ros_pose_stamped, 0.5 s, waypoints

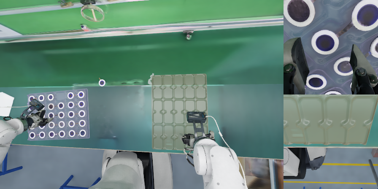R 310 -345 156, 8 0 -100, 1 -100 0, 125. L 372 489 45, 21 -13 -97, -50 -87 0, 57. Camera 453 -205 835, 6 15 -99, 0 -99 -15
right_pose: {position: {x: 0.3099, y: -0.3447, z: 0.1557}, orientation: {x: -0.999, y: -0.004, z: -0.038, w: 0.001}}
right_gripper: {position: 0.1245}
left_pose: {position: {x: 0.3718, y: 0.4888, z: 0.0447}, orientation: {x: 0.958, y: -0.257, z: 0.118, w: 0.034}}
left_gripper: {position: 0.0572}

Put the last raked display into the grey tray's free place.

right_pose: {position: {x: 0.3097, y: -0.3446, z: 0.1555}, orientation: {x: -0.999, y: -0.004, z: -0.038, w: 0.001}}
right_gripper: {position: 0.1262}
left_pose: {position: {x: 0.4091, y: 0.4361, z: 0.0718}, orientation: {x: 0.961, y: -0.243, z: 0.127, w: 0.028}}
left_gripper: {position: 0.0627}
